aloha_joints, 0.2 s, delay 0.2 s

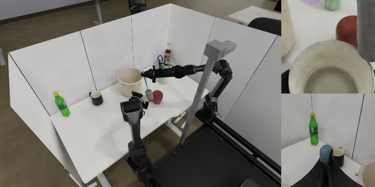R joints 47 82 -62 -10 -7 7, 312 49 369, 62 76 -16, 78 -63 2, 1. L joints -22 97 -36 63 -38 -33, 305 56 126, 40 -76 -52, -88 -48 2, 87. Camera -351 527 1049, 57 -39 -72, -57 -82 0
[-0.378, 1.696, -0.621, 1.095, -0.663, -0.576, 0.87, 0.821, 1.437, -1.088, -0.178, -0.118, 0.122, 0.01]

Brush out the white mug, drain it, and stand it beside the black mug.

[-0.272, 1.602, -0.581, 1.070, -0.623, -0.352, 0.46, 0.858, 1.446, -1.106, -0.168, 0.159, 0.114, 0.00]
